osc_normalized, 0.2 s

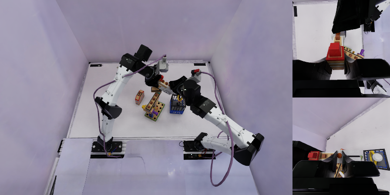R 302 -117 313, 95 20 -25, -2 -73 -68, 16. L 297 -29 313, -4 -76 -65, -100 4 1, 31. Camera -178 27 953, 51 1 -86, 0 -100 -2

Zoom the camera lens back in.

[0.005, -0.021, -0.056, -0.040, 0.033, -0.019, 0.28, 0.004, 0.020, 0.048, -0.021, -0.012, 0.022, 1.00]
